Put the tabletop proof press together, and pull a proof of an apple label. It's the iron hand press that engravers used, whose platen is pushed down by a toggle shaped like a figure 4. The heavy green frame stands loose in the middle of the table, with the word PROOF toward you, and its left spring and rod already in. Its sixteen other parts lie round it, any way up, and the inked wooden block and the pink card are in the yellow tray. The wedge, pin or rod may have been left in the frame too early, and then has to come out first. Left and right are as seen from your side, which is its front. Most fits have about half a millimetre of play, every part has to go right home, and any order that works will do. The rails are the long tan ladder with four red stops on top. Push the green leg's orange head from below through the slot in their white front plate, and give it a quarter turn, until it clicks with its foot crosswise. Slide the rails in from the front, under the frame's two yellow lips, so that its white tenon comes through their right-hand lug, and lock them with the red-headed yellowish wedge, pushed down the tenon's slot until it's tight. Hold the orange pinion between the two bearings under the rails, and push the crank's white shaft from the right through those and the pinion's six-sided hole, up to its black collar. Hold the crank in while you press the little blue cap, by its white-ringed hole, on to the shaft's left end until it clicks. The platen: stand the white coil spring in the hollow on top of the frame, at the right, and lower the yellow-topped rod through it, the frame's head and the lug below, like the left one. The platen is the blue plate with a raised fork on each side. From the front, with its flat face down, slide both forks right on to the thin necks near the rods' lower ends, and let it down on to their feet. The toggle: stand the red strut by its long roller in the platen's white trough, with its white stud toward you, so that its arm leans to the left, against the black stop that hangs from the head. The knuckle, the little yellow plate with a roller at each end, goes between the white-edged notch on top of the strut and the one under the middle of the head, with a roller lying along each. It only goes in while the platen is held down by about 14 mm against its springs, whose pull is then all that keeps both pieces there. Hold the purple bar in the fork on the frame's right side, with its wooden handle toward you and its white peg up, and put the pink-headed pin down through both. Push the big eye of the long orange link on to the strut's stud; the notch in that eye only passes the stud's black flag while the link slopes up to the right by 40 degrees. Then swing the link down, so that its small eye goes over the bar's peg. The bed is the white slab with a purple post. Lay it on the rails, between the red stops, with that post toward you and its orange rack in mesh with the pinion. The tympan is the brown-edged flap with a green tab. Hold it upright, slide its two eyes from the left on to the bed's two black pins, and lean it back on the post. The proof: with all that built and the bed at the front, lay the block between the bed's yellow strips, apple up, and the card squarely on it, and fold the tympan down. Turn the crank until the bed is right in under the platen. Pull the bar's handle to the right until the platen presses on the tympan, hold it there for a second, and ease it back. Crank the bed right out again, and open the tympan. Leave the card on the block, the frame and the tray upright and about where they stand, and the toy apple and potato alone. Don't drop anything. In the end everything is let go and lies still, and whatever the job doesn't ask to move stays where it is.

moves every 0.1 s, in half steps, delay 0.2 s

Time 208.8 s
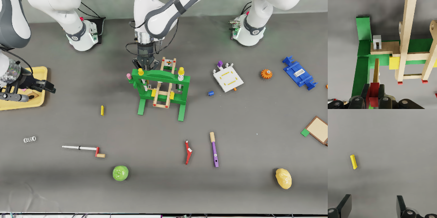C572 R365688341511599508402509515059e358595453 L468719369495583445599496484012e576612430

R473506516489480515500 L510524497
R475506516489482515500 L510522497
R477504515489484513500 L508520495
R481502515491486511500 L506516494
R483502515491490509500 L506512494
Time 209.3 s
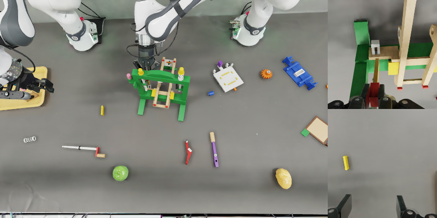C572 R362689341505600504400505506059e358594455 L469722369495584446599495484012e576613429

R485500515494492508500 L506508494
R487500513494494508500 L506506494
R487500513496494508500 L506506494
R487500513496494508500 L506506494
R491500513496494506500 L508506495
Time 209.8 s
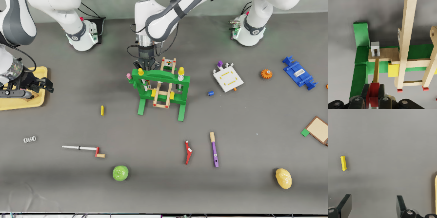C572 R361689341503600502400503503059e358594457 L469723369495584446598495483012e575613429

R495500510496496504500 L508504497
R496498506 L508500501
L504496502
L504494502
R498502496 L504492502
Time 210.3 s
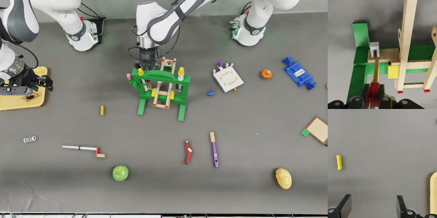C572 R360689343500600500400500500059e358594460 L469725368494585447599497483012e575613428

R500502496 L502494502
R500502496 L502494502
R502502496 L502496500
R502502496
R500502496
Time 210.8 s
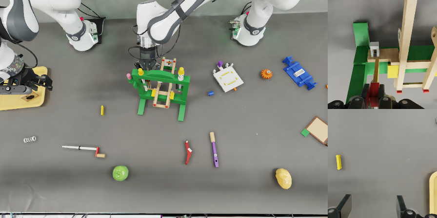C572 R360689343500600499400500500059e358594461 L469724368494584447599497484012e576613429

R500502496
R500502496
R500502496
R500502496
R500502496
R500500496
R500498496
R500496496
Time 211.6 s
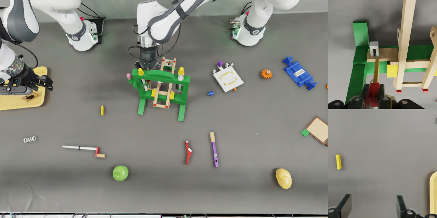C572 R360689343500600500400500500059e358594460 L470724368494584446599497484012e576612429

R500496496
R500496496
hold
hold
hold
hold
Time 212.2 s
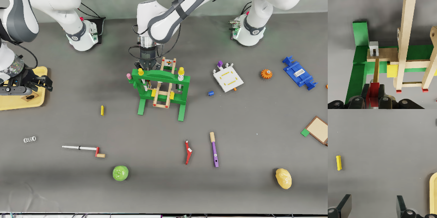C572 R360689342500600499400500500059e358594460 L470724368494584446599497484012e576612429

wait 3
L498504500
L498504500500502502490
L496508502500504504490
L494512502500504506490
L494516504499504508490
L494518504499504508490
L496518502500504506490
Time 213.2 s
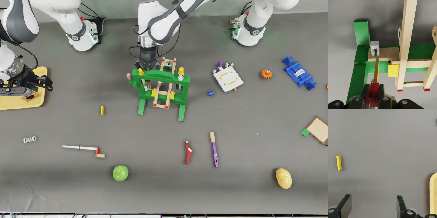C572 R360689342500600500400500500059e358594460 L469724368492584446598498483012e576612429

L498516500
L498514498
L498510496
L498506496
L498504496
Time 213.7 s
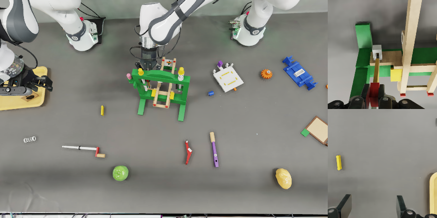C572 R360689342500600500400500500059e358594460 L469727369489583445598500481012e576613428

L498504496
L498504498
hold
hold
L498500504
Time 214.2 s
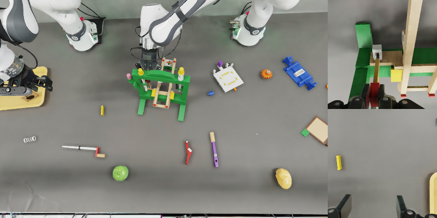C572 R360689342500600500400500500059e358594460 L469727368488583446598501481012e576613428

L498498504
hold
hold
hold
L502498496
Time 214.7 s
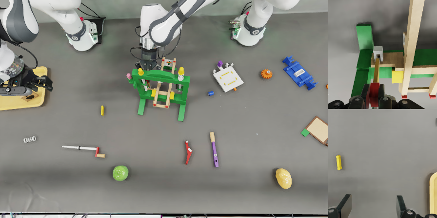C572 R360689342500600500400500500059e358594460 L468728369488583446598501481012e576613428

L500498496
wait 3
L498500498
hold
L498504498
L498506496
L498508496
L498510496
L498510498
L498510498
L496508500
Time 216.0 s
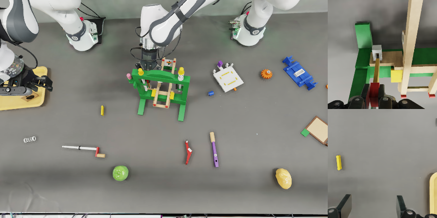C572 R360689342500600500400500500059e358594460 L469728368488583445598501481012e576613428

L496508500
L496508500
L496508500
L496506498
L496502498
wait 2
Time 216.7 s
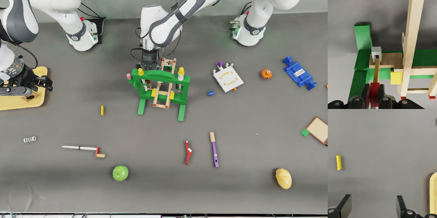C572 R360689342500600500400500500059e358594460 L469729368489583446598501481012e575614428

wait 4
L502502502
hold
L502506502
L502508502
L502512502
L502514502
L502516502
L500518500
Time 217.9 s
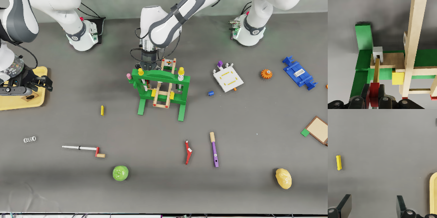C572 R360689342500600500400500500059e358594460 L468729368488583446598501480012e575614427

L500522502
L500524502
L500518500
L500518500
L498518498
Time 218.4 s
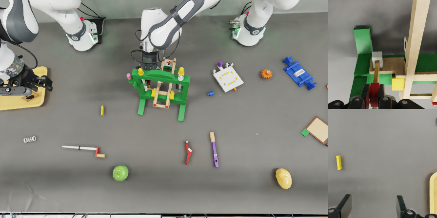C572 R360689342500600500400500500059e358594460 L468733368488583446598501480012e574615427

L498516496
L498518496
L498520496
L498518496
L498520498
